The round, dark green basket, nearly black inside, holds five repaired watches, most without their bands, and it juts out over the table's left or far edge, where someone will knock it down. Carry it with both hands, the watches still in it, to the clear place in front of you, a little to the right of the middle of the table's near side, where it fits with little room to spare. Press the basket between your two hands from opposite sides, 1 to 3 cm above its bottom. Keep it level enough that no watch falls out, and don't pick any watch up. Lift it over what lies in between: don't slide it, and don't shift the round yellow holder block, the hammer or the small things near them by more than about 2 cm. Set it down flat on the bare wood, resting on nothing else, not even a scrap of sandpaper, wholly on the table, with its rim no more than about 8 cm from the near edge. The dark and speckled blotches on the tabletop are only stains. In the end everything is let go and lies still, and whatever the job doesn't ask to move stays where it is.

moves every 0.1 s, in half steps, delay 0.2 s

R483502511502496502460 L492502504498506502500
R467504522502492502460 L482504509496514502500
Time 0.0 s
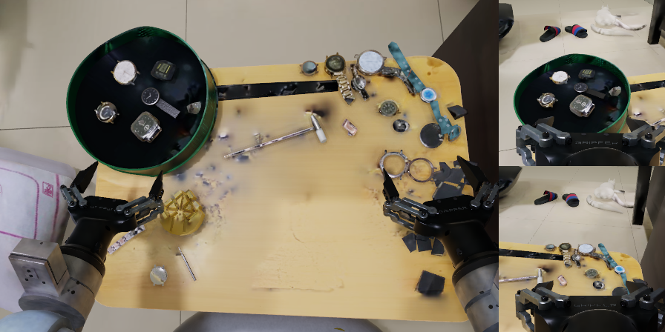C578 R550642279488558581599499516104e565590129 L441645281509560579599504486104e427591132

R450506533502486502460e544512542 L469506516494520504500e404490536
R442508539504484502460e555512551 L463508520492522506500e392486544
R454508533504486502460 L469508516494520508500
R450510531504486504460 L473506516494520506500
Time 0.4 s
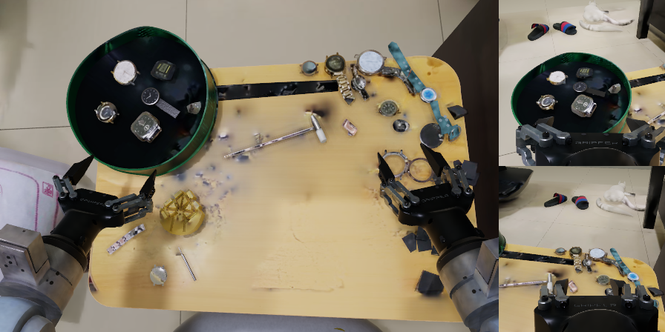C578 R540643286479556580597500525042e570592136 L436646284519564574596506471104e414589138

R442508535504486504466 L469508516492522504500
R438510538504484504479e525514557 L459506522494522506500
R438508540504484504494e529512560 L459508520494522506500
R442510539504484502500 L463510520492524506500
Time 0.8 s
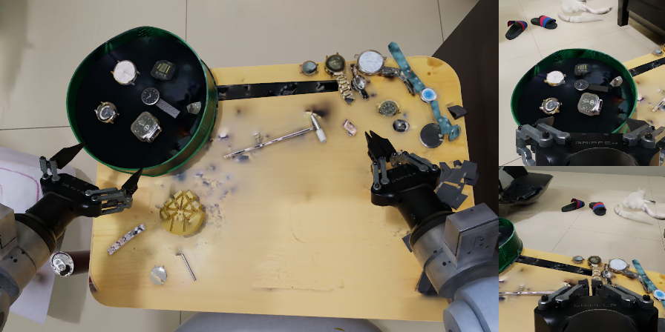C578 R529644292470553580594502534000e573595144 L432648287527568568590507457104e400586146

R440508537504484504500 L465510520492524506500e429464558
R440510535504484502500 L465508520492522506500e433462560
R438510538504484502500 L463512518492524506500
R438510536504484504500e506508562 L465510520494524504500
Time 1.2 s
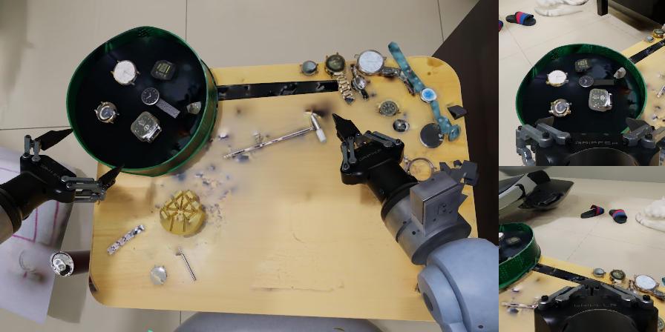C578 R518646300461550577590502544000e576597156 L425649290536572559581507442104e387580157

R440510535504484504500e508506564 L461510520492522506500
R440512535504484502500 L461510520492522506500
R440510535504484502500 L463508520494522506500
R438510534504484504500 L461510520492522506500
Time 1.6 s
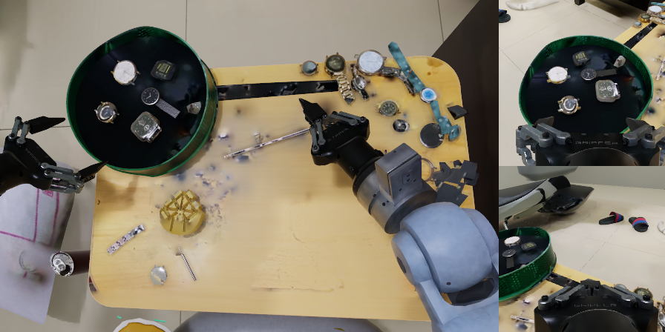C578 R505648307451546574584503555000e575599168 L419650294544576548569506428104e379574169

R438510536504484504500 L461510520492524506500
R438512534502486502500e492498567 L459508524494522506500
R440512533504486502500e494494570 L461508522492522506500
R442510531504484502500 L463508520492522506500
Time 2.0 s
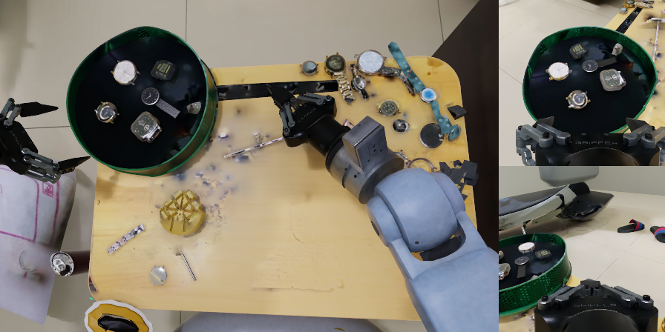C578 R492649314441543569577503564000e572600180 L413652297548580536555505417104e377570182

R449512527502486502500 L465504522494518504500
R463508522502492502500 L479504515496512502500
R471510516502492500500 L485506511496510502500
R473508512502492500500e502490538 L486506509496510502500
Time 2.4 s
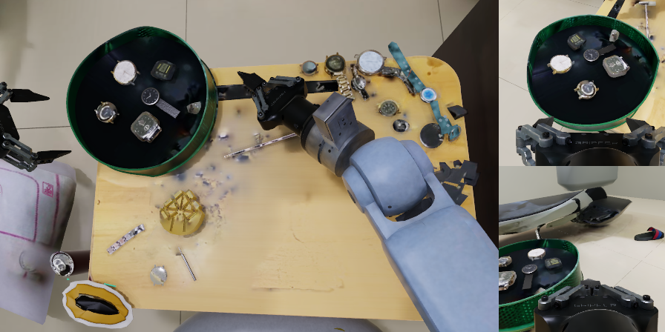C578 R481650320434539564570502571000e570598192 L406653300550583525542502409104e377569194

R475504513502494502500e504488538 L487504511498508502500
R481504511 L488502507498506502500
R484504509500496500500 L492504504498506500500
R486500505 L496502504
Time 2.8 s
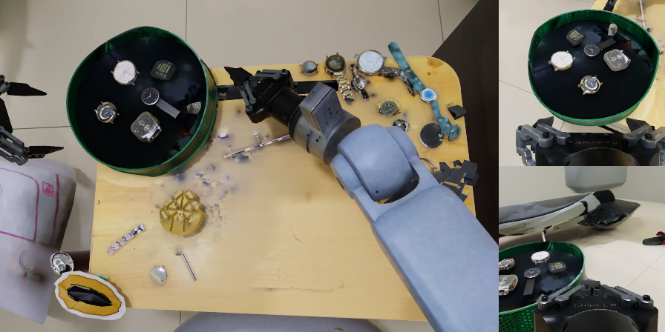C578 R477651322432538562568502573000e569597197 L404654302550584521537501407104e378568199

R490502507 L496504504498502500500e495486514
R486502505500496500500e507490524 L494504502498504502500e495484518
R484500505e510488529 L488502503498506504500
R492500508502496500500 L490502503
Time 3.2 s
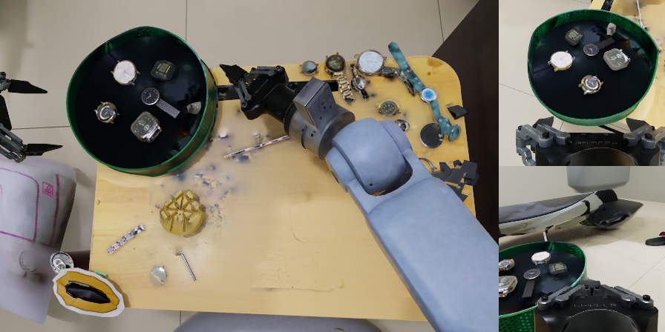C578 R474652323430538560566503575000e568597200 L404654303551584519534500406104e379567202

R494502502 L496502502
hold
R496500498
R496498500
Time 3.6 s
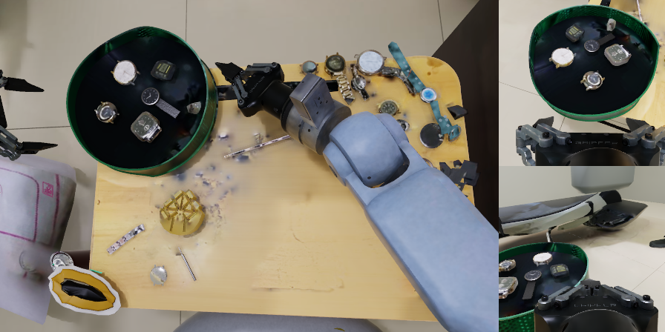C578 R473652324429538560565502576000e569595203 L402654303550585518533500406104e379566204

hold
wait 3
R498522500 L500522500
R498544500 L498544500
R500568496 L502562500
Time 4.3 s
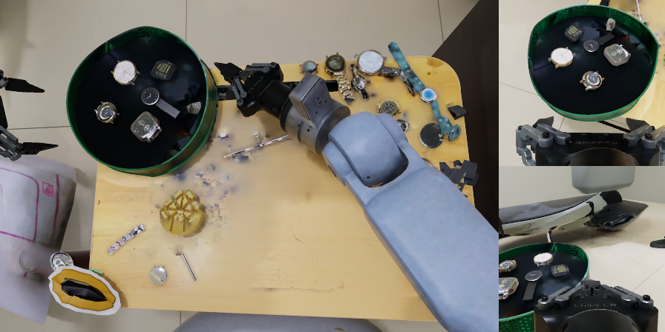C578 R472654324429537560565502576000e567595204 L402657303550585518532501405104e380567205

R500576496 L504568502
R494562494 L510554503
R490546495e485494521 L514536505
R482526495e493492518 L517518509
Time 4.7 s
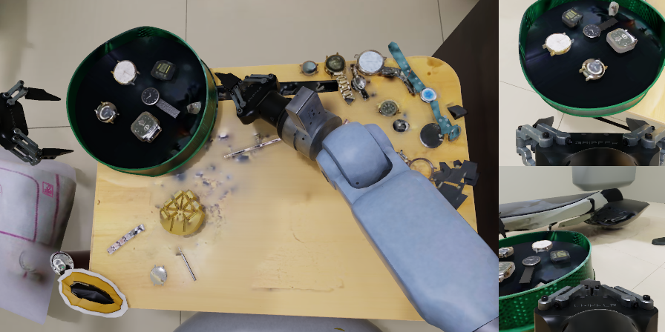C578 R470665323429537560565503576000e562595207 L404669303550585517532500405104e385570208

R478516493 L523510509
R473502490500498500500 L527500510500502498500
R471496484500496502500 L531492512502502496500
R463490478500492504500 L539486516504504494500
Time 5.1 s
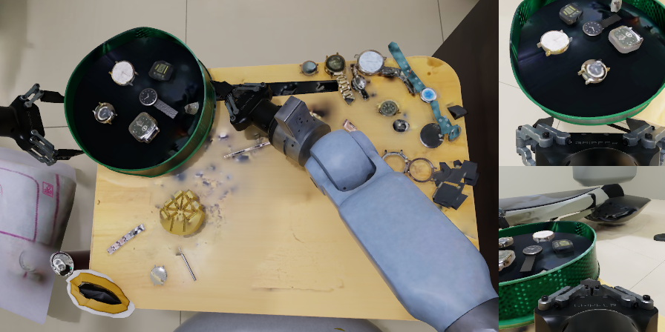C578 R468668323429537560566502576000e561594209 L406672304550585517532500405104e387572210

R454488475500490504500e501496510 L547484517506504492500
R454488473500490504500e503494512 L547484517506504492500
R452480473502488504500 L549478519505504490500
R448474473502490506500 L551472519505504490500
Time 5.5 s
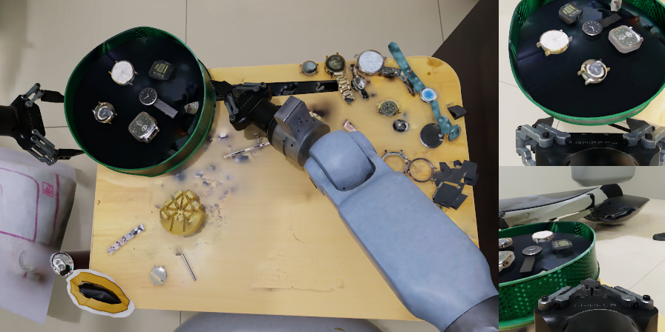C578 R468668323429537560566503575000e561594210 L407672304550585517532500405104e387571210

R448462473502490506500 L551462519505504490500e492492500
R448454471500490506500 L549452519506506492500e486488497
R446460471500490506500 L547462519506506492500
R446470473502490508500e500498506 L549472521508504492500
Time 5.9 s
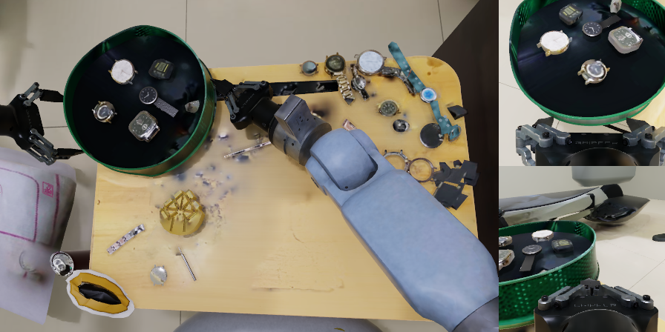C578 R468665323429538560565502576000e564593210 L407668304550585516532499405104e385570209

R448476473502490508500e496498506 L549478519506504492500
R448480471502488504500 L549480517505504490500
R448482471500490504500 L549480519505506490500
R448480473500490506500 L549480519505504490500
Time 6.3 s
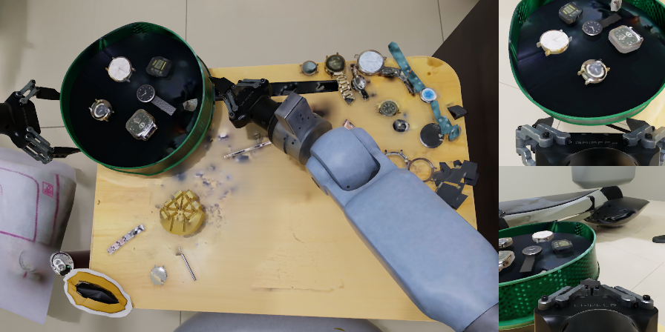C578 R468664323429537560566502575000e565593211 L407668304550585517532500405104e384569209

R448480473502490506500 L549480519505504490500
R448480473502490506500 L551482517505504490500
R448480473502490506500 L551482517506504492500
R448480473502490506500e471514480 L551482517506504492500
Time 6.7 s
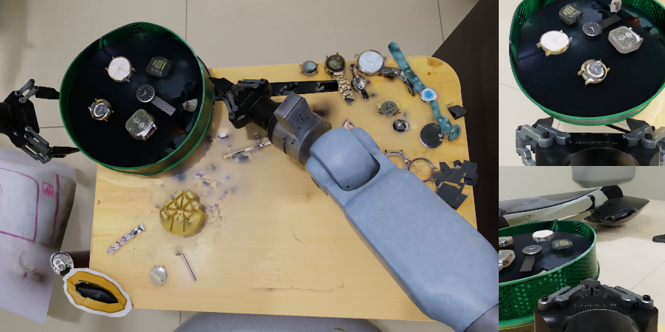C578 R468664323429537560566502575000e564594210 L407667304550585517532500405104e384569209

R448482473500488506500e450526461 L549480517505504490500
R446480471498490508500e437528453 L547482517505504490500
R446480473498492508500 L547482517505504490500
R448480473498492508500 L549480519506504492500
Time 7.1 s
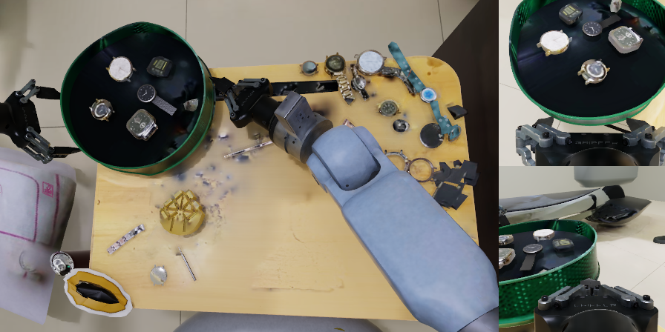C578 R468664323429538560565501576000e561596207 L407668304550585517532500405104e384570209

R448480473500490506500 L549480519506504492500
R448480473502490506500 L549480519505504490500
R446480471502490506500 L547480517505504490500
R446480471500490506500 L549480519506504492500
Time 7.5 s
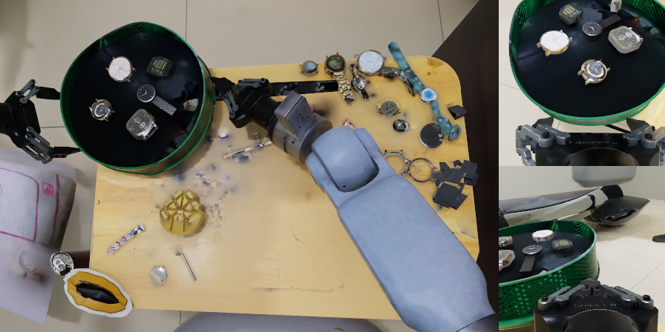C578 R468664323429538560565502576000e558597204 L407668304550585517532500405104e384570209

R448480473500490506500 L549480519506504492500
R448480473500490506500 L549480519505506490500
R448482473502490506500 L549480519505506490500
R454462475500490506500 L547460517506504492500
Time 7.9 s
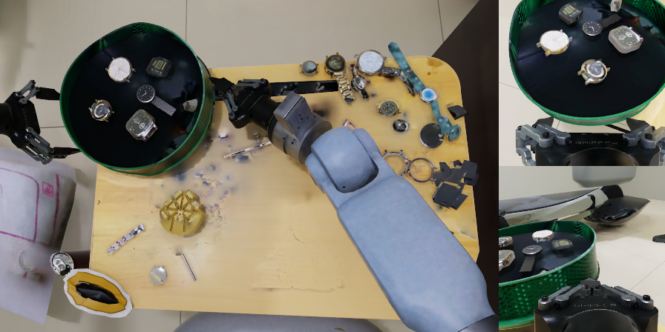C578 R468664323429538560565502576000e558597203 L407667304550585517532500405104e383569208

R461444476500492506500 L545440515506502492500
R472430466502494506500 L557430509506506492500
R485436453500498506500e550504465 L566436500506508492500
R500458438500500508500e559504453 L582456491506512492500
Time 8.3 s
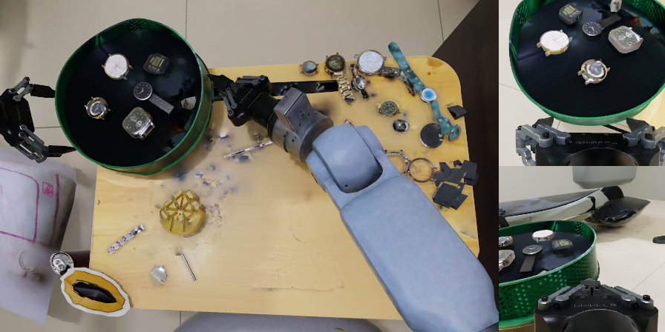C578 R470657322430538561567503575000e564598199 L409660303550585516532499405104e381568205

R504474426500500506500 L585472483506514492500
R498484430 L579482483504512492500
R498480432498500506500 L581482483504512492500
R504478434500502508500 L587480483504514492500
